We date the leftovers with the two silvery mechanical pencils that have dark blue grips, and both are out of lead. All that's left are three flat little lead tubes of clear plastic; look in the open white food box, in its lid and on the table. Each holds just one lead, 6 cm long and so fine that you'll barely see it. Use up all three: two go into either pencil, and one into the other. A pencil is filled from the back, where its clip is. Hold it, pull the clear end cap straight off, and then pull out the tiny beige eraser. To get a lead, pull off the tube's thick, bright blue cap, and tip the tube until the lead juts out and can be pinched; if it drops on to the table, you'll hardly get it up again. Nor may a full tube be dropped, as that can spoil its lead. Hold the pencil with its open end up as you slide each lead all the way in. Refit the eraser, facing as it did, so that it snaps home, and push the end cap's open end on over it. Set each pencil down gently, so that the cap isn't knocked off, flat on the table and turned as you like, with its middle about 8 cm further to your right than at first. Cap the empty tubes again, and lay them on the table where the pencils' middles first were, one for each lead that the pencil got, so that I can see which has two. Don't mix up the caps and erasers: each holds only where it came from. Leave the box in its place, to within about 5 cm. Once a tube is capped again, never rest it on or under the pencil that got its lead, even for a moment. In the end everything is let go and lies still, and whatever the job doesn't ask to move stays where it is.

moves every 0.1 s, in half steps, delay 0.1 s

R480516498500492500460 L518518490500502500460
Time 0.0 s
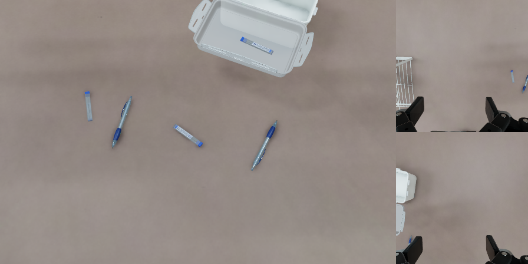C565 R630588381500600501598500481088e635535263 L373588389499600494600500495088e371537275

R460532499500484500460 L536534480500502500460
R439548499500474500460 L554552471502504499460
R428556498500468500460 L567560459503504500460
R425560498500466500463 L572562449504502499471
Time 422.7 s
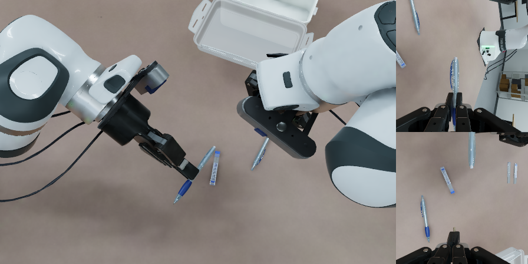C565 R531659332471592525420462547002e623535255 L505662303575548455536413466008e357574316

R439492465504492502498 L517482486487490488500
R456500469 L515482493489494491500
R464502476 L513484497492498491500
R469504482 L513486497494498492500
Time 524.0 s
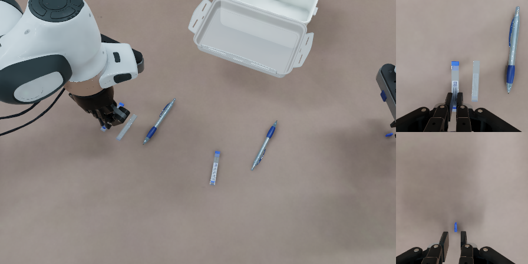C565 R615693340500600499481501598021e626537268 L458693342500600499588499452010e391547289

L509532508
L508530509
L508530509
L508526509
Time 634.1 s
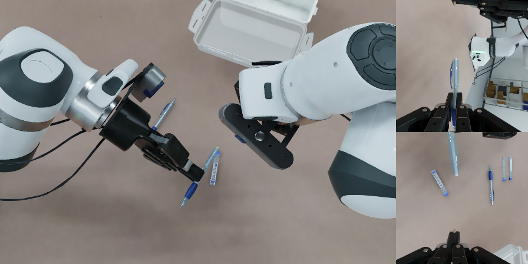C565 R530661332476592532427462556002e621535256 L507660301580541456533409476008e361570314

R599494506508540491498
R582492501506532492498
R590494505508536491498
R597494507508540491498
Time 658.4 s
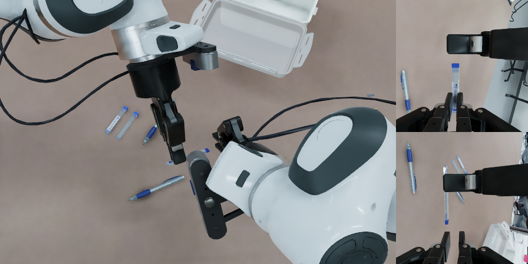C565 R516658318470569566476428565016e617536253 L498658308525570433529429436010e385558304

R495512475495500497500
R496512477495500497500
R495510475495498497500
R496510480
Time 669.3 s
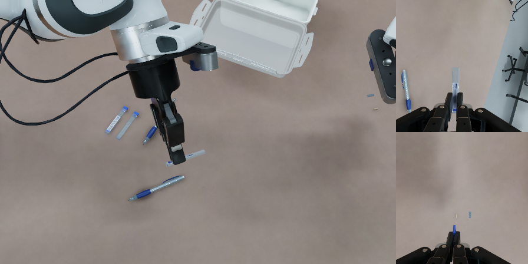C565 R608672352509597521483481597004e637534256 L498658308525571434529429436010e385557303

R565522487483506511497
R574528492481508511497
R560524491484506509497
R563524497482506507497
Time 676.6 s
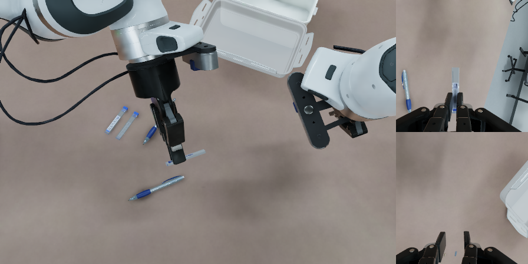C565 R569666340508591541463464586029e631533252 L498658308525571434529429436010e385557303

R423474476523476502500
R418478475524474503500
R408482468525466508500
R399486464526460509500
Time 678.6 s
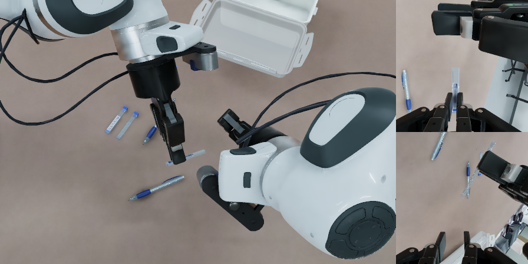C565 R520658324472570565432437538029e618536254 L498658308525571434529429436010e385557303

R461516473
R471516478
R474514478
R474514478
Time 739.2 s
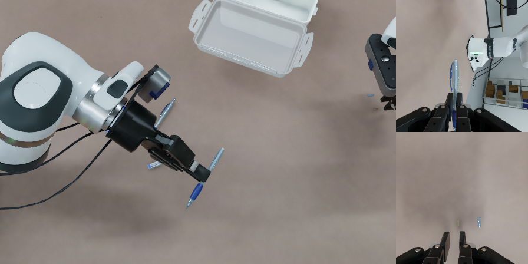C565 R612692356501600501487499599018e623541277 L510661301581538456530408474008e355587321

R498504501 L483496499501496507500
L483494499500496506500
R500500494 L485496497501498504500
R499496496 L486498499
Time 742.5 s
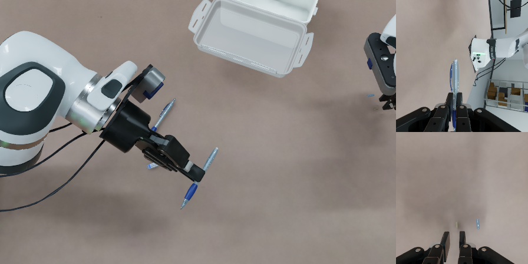C565 R611693356500600499485501599018e623541278 L508660301581541457533409475008e353584320

R497530505
R495532507
R496534508
R496534511
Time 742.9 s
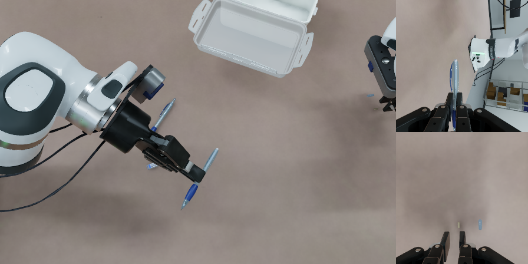C565 R612694355500600499484501599018e623541279 L508660301581540457532409475008e353585320

R496534511
R496532511
R496530511
R496528511
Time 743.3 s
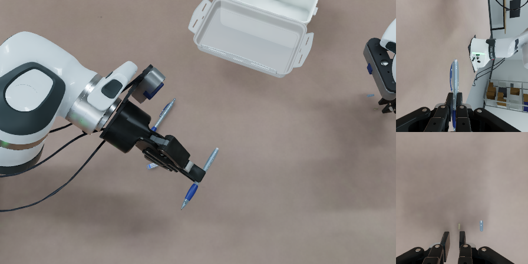C565 R612695355500600499483501599018e623542279 L508660301581540457532409475008e353585320

R496526514
R496526514
R496528514
R496526511
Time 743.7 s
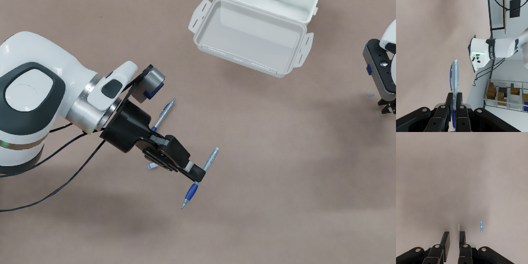C565 R612696355500600499484500599018e622542280 L508660301581540457532409475008e353585320

R496520511
R496510514
R496504514
R496502514
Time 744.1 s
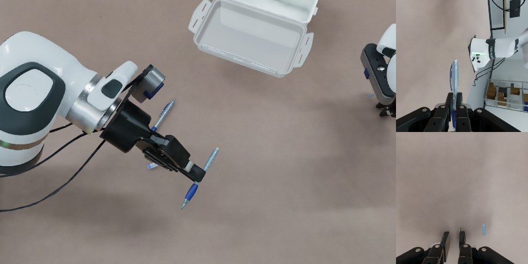C565 R612698355500600499483501599018e621543282 L508660301581540457532409475008e353585320

R496504511
R498506507
R500506503
hold
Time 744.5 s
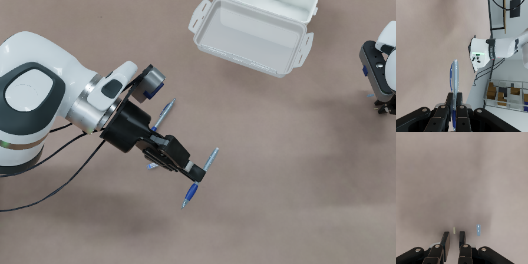C565 R611698357500600500483500599018e621544283 L508660301581540457532409475008e353585320

hold
R500500500
hold
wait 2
R499500493
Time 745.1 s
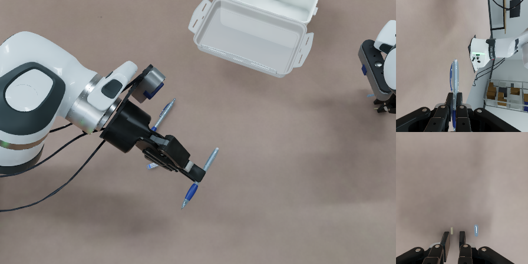C565 R611699358500600500483500599018e621544283 L508660301581540457532409475008e353585320

R501498489
R501498489
R501498489
R501498489
R501498489
R501498489
R501498489
R501498489
R501498489
R501498489
R501498489
R501498489
R501498489
R501498489
R501498489
R501498489
R501498489
R501498489
R501498489
R501498489
R501496489
R501496489
R501496489
R501496489
R499496490
R501496492
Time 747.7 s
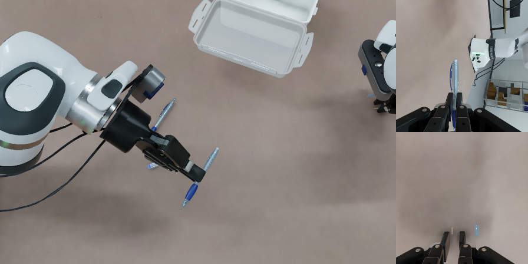C565 R611699357500600500483500599018e621544283 L508660301581540457532409475008e353585320

R501496492
R500496494
R500496497
R502496499
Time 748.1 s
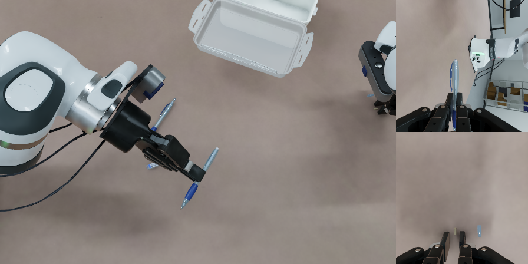C565 R611699356500600499483501599018e621544283 L508660301581540457532409475008e353585320

R500496500
R500496503
R500496506
R500496506
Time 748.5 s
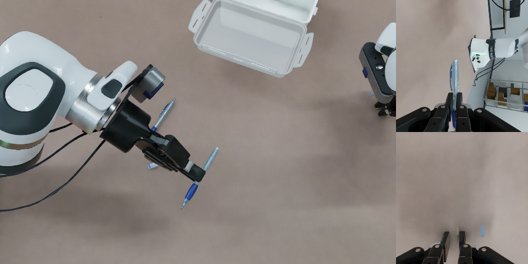C565 R611698355500600499483501599018e621544283 L508660301581540457532409475008e353585320

R498496507
R498496507
R498496507
R500496506
R500498506
R501498504
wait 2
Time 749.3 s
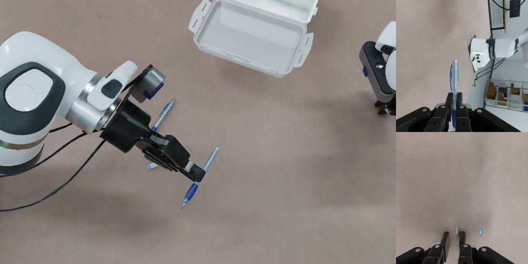C565 R611698356500600499483501599018e621543282 L508660301581540457532409475008e353585320

hold
hold
R501502502
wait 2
R501504502
R501504502
R501504502
R501506502
R501506502
R501506502
R501506502
R501506502
R501506502
R501506502
R501506502
R501504502
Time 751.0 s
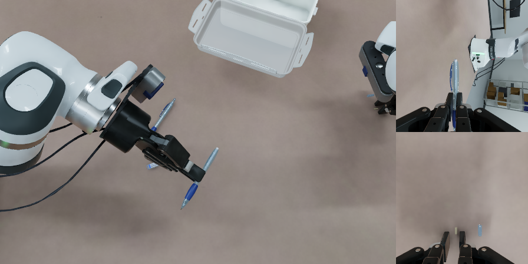C565 R611698356500600500483500599018e621543282 L508660301581540457532409475008e353585320

hold
hold
hold
hold
R498500501500500500490
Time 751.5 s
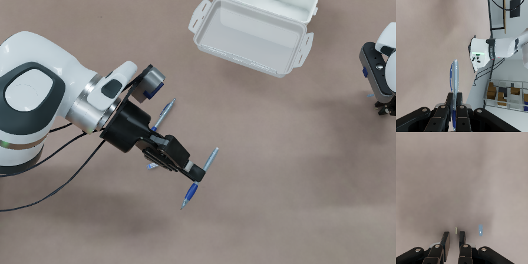C565 R611699356500600499484501599018e621544283 L508660301581540457532409475008e353585320

R498500501500500500490
R498500501500500500490
hold
hold
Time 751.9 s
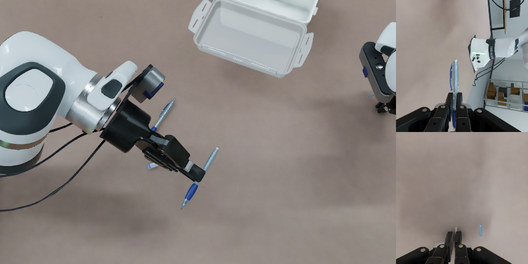C565 R611699356500600500484500599008e621544283 L508660301581540457532409475008e353585320

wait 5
R498500501500500500495
R500500500500500500495
R500500500500500500495
hold
hold
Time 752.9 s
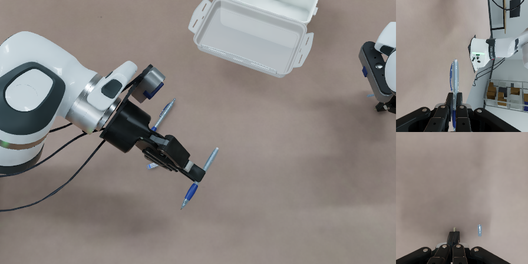C565 R611698356500600500483500599003e621544282 L508660301581540457532409475008e353585320

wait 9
R500496500
R500492500
R499470498
R499448498
R474420488506498498498
R450396474515494496498
R430394460519494495498
R420404442522492495498
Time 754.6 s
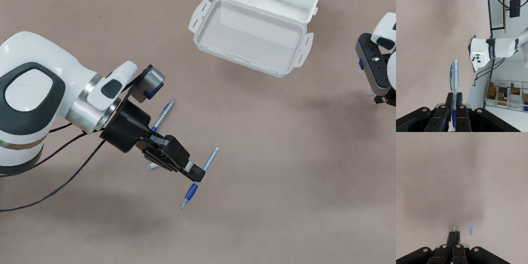C565 R607691359503600504482497598003e622541278 L508660301581540457532409475008e353585320

R422418432522492495498
R451444442516494497498
R453448448517494499498
R449450454519494497498
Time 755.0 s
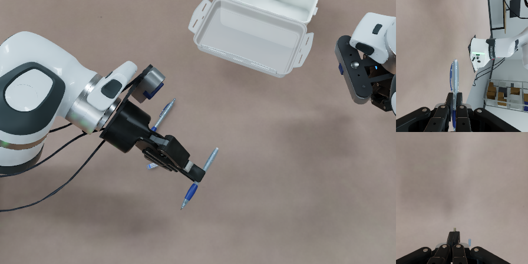C565 R595682353506599514478488597003e625537267 L508660301581540457532409475008e353585320

R437444453521492498498
R448454457517494499498
R444450455517492499498
R444448455517490499498
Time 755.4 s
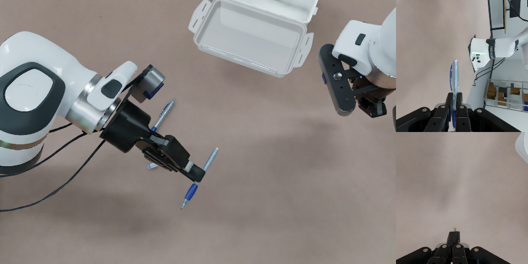C565 R586677350508597523475480595003e626535262 L508660301581540457532409475008e353585320

R437442453520490496498
R455452459515492496498
R454450458515488496498
R451450463516484497498
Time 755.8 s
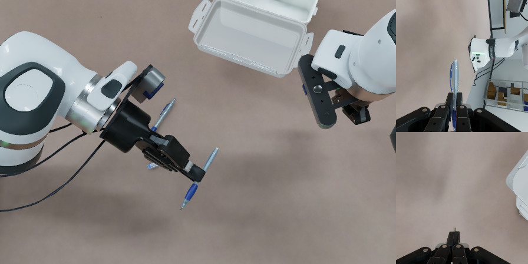C565 R575672346508595531470473591003e627535258 L508660301581540457532409475008e353585320

R438446463516482497498
R455454468513486497498
R448454473512482498498
R441454479511476501498
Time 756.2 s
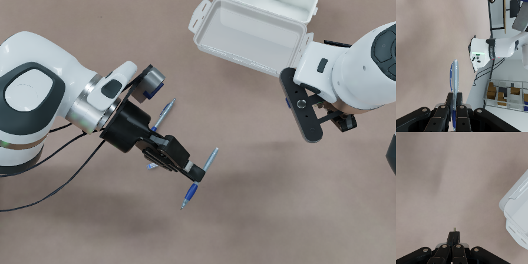C565 R566667341505593537462468587003e627534254 L508660301581540457532409475008e353585320

R435454482511472501498
R425458482507462505498
R418462483504454507498
R416466487499448508498
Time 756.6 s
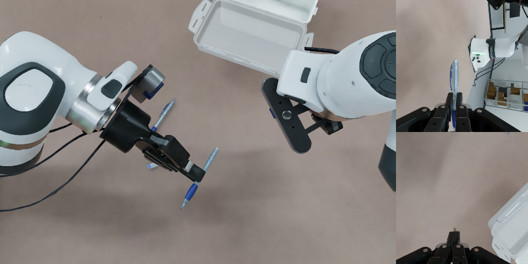C565 R555663339499592540451464580003e627534253 L508660301581540457532409475008e353585320

R416472487496448511498
R416478490495446509498
R414484491493446511498
R411490491493448511498
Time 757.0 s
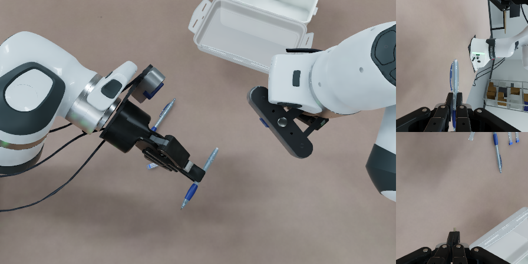C565 R543659337484592537434462565003e626534253 L508660301581540457532409475008e353585320

R409492491493448511498
R413496474496458508498
R418500459498468507498
R428502448498478504498
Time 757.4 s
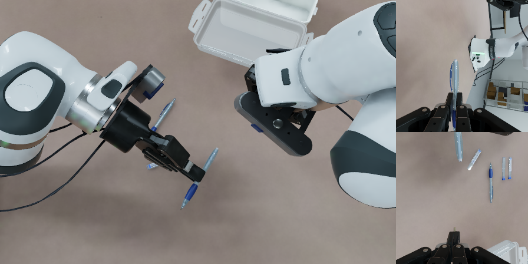C565 R531658334472592528422461549003e623535255 L508660301581540457532409475008e353585320

R444502445500486503498
R456500451500492503498
R467500460
R474500467
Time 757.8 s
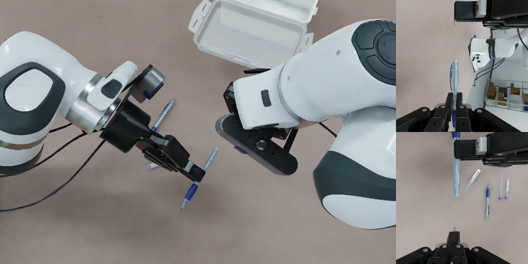C565 R523658326469592525419461543003e621535255 L508660301581540457532409475008e353585320

R481500474
R484500477
R486500480
R486500480
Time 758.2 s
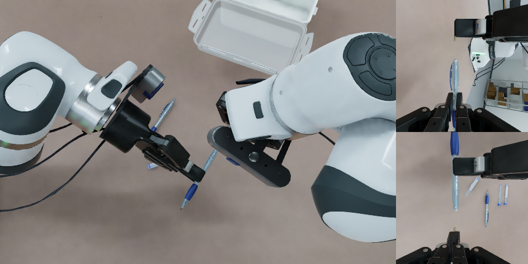C565 R520659322469592525419460543003e621535254 L508660301581540457532409475008e353585320

R486500480
R487502482
R490500488
R492500491
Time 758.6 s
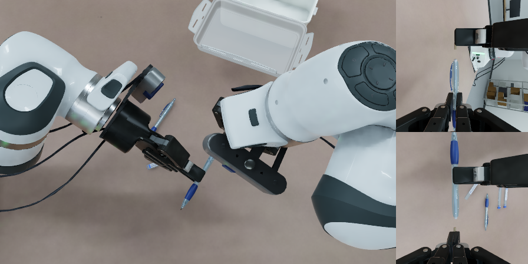C565 R519659319468592525419460543003e620535254 L508660301581540457532409475008e353585320

R495500494
R495500497
R495500497
R495500497
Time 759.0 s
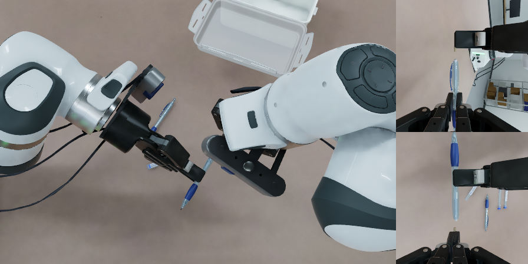C565 R519659319468592525419460543003e620535254 L508660301581540457532409475008e353585320

R497500497
hold
hold
hold
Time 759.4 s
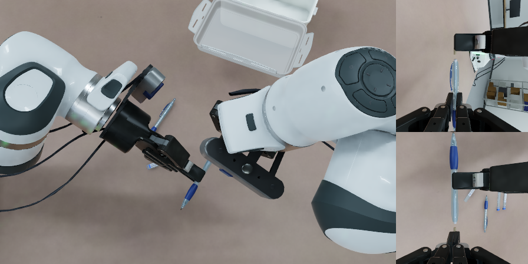C565 R518659318468591525419460543003e620535254 L508660301581540457532409475008e353585320

hold
hold
hold
hold
hold
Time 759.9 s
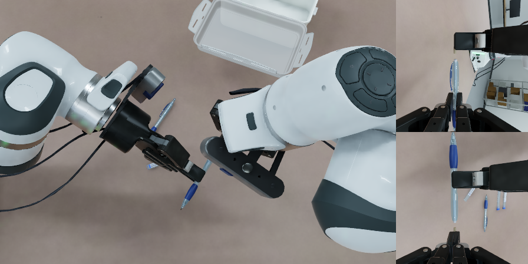C565 R518659319468591526419460543003e620535254 L508660301581540457532409475008e353585320

hold
R500500497
R499500496
R498500494500498500498
R498500494
R498500494
R498500494 L500502500
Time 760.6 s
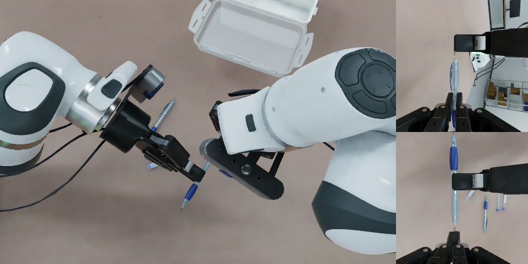C565 R518659318468591525419460542003e620535254 L508660301581540457532409475008e353585320

R499500496
hold
hold
hold
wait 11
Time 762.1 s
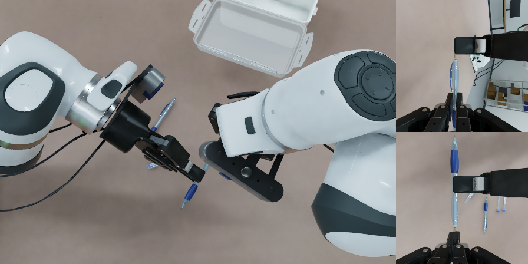C565 R517659318468591525419460542003e620535254 L508660301581540457532409475008e353585320

hold
hold
L502500499
hold
hold
hold
hold
hold
hold
hold
hold
hold
hold
R499500498
R500500497
R500500497
hold
hold
hold
hold
L502500499
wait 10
R499498498500498500498
L500500500498498501500
hold
hold
hold
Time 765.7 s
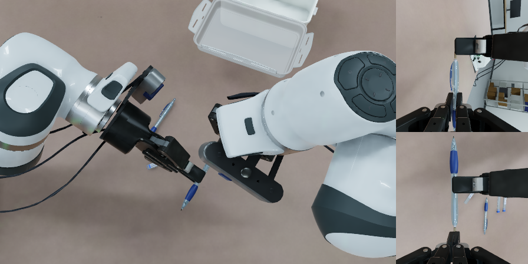C565 R517659317468591525419460542003e620535254 L508660301581541457532409474008e353585320

hold
hold
hold
hold
hold
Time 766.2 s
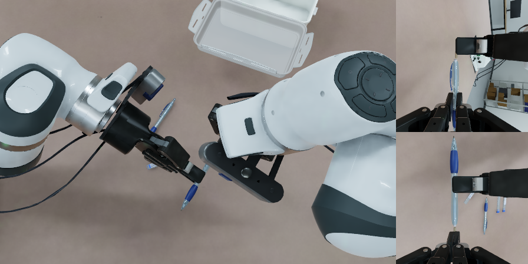C565 R517659317468591525418460541003e620535254 L508661301581541457533409475008e353585320

hold
hold
hold
hold
hold
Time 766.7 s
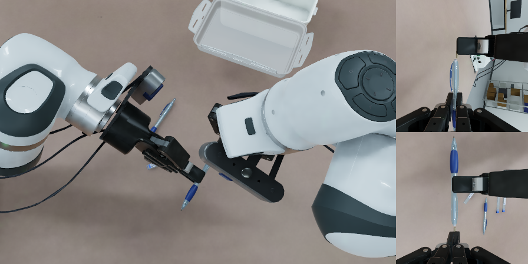C565 R517659317467591525418459541003e620535253 L508661301581541457533409476008e353585320

hold
hold
hold
hold
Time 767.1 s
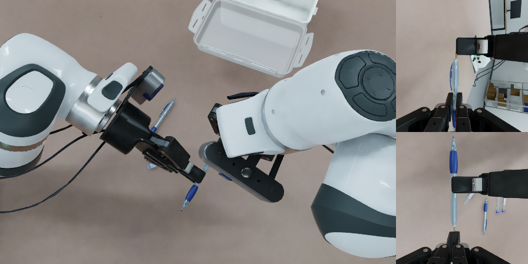C565 R517659317467591525418460541003e620535253 L508660301581541457533409476008e353585320

hold
hold
hold
hold
hold
hold
R501502502
hold
hold
hold
hold
L500500500
hold
hold
hold
hold
hold
hold
hold
hold
hold
hold
hold
hold
hold
hold
hold
hold
hold
hold
L500500500
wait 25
R499500498
R497500497
R496500495
R496500493500498500498
R496500495
R496500495
hold
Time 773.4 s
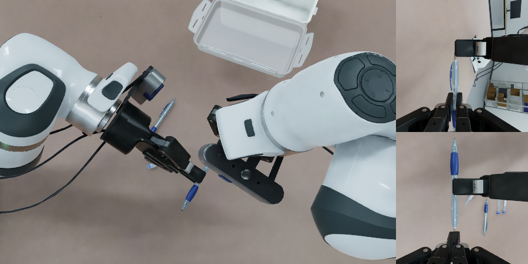C565 R517659316467591525418460541003e620535253 L508660301581541457533409476008e353585320

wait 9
R505498509
R510498518
R526496543500502500498
R543496566502506499498
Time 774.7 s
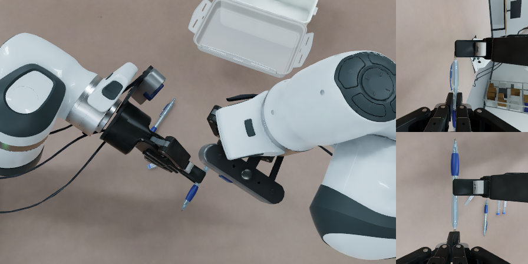C565 R517659317467591524418460540003e620535253 L508660301581541457533409475008e353585320

R540496563502506499498
R559498555503520495498
R573500543505532493498
R564500530505530493498
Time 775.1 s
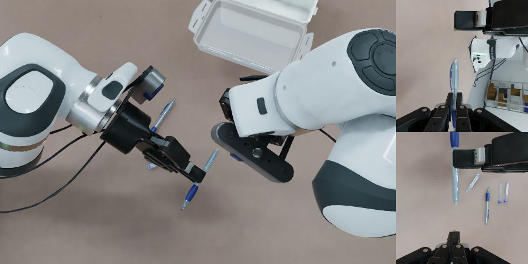C565 R523659325470592526419461544003e621535255 L508660301581541458533409475008e353585320

R578498528506536495498
R592496525508540494498
R581492518508534494498
R589488516508538494498
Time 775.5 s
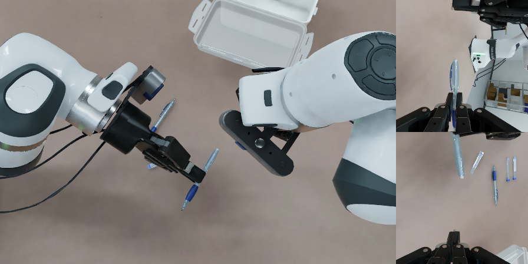C565 R531662330478592532427463557003e622535255 L508660301581541458533409475008e353585320

R596486518509542492498
R581484513509534495498
R589484516510536494498
R596486518510540494498
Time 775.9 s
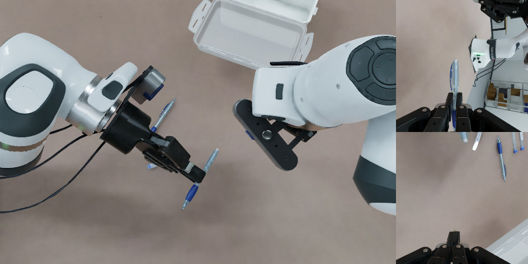C565 R541663333488593536437465569003e624534254 L508660301581541458533409475008e353585320

R585486514510534494498
R589488519509534495498
R596492521506534495498
R602496524505536496498
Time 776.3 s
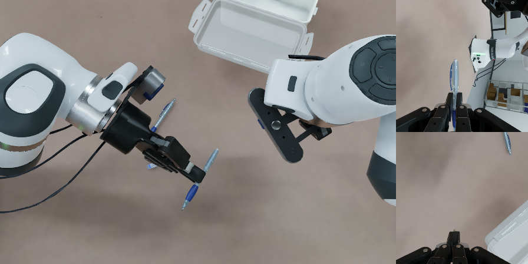C565 R551664336498592538448466579003e626534253 L508660301581541458533409475008e353585320

R608500526502532496498
R611502529499530498498
R614506530496528501498
R589500519497522503498
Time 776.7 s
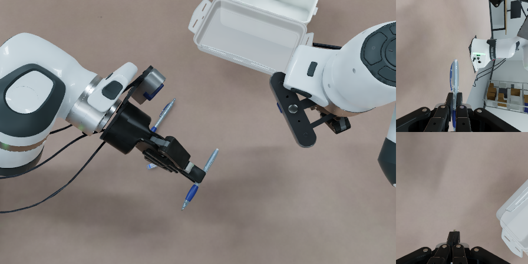C565 R564666341506593536460469586003e627534254 L508660301581541458533409475008e353585320

R587504516493518504498
R584508516488514505498
R592514519484514506498
R577510517488510505498
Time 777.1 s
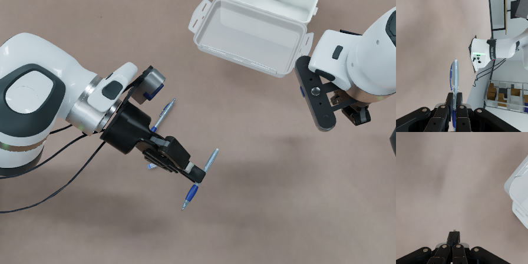C565 R576669344509595530469474591003e629534255 L508660301581541458533409475008e353585320

R578516518487508506498
R576522519485508507498
R585530523481508508498
R571526522485506507498
